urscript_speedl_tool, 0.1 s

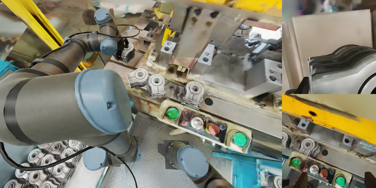R 453 42 65, 1 88 47, 100 0 -2, 87. L -133 570 573, 14 96 23, 48 -27 83, 83. Camera 1055, -2 91 41, 100 2 0

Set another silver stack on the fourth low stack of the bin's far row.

speedl(in_tool([0.000, 0.000, 0.000, 0.00, 0.00, 0.00]), a=5) # right
rq_move(0) # right
speedl(in_tool([0.003, 0.000, 0.009, -0.01, 0.03, -0.08]), a=5) # left
rq_move(132) # left
